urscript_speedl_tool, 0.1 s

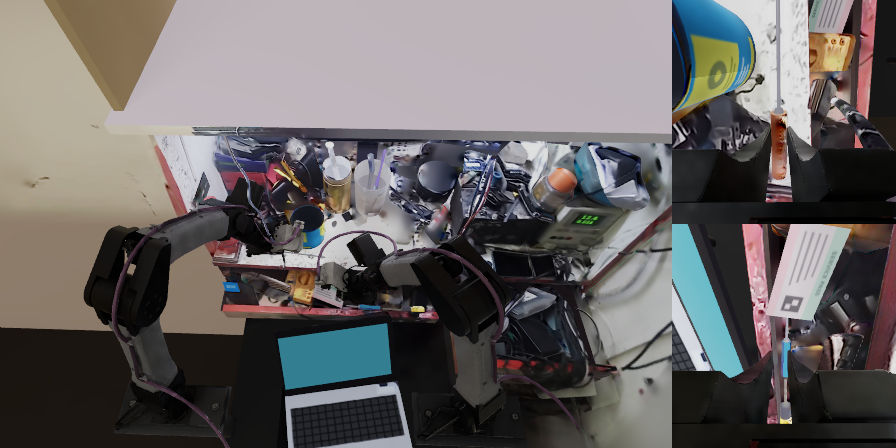R 42 963 375, -47 88 6, 8 -2 100, 15. L -167 866 473, 51 85 11, -14 21 -97, 16. Camera 1051, -1 84 54, 100 1 0

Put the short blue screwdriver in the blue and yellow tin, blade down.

speedl(in_tool([-0.026, 0.001, 0.048, 0.02, -0.02, 0.01]), a=5) # right
rq_move(214) # right
speedl(in_tool([0.000, 0.000, 0.000, 0.00, 0.00, 0.00]), a=5) # left
rq_move(255) # left
